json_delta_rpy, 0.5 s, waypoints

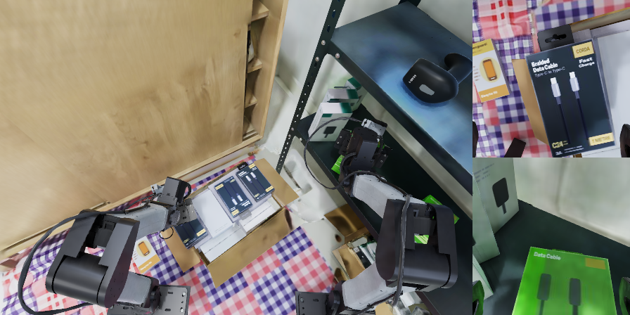R 466 -361 526, 76 -50 -41, -51 -85 10, 97. L 247 234 355, 28 13 -95, 40 -92 -1, 98. Camera -8 31 1226, 49 1 -87, 4 -100 2

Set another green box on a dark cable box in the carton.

{"right": {"position": {"x": 3.7, "y": -6.5, "z": -16.2}, "rotation": {"roll": -0.1, "pitch": 1.9, "yaw": -0.5}, "grip": 1.00}, "left": {"position": {"x": -0.2, "y": -0.4, "z": -0.2}, "rotation": {"roll": -0.1, "pitch": 0.0, "yaw": -0.2}, "grip": 1.00}}
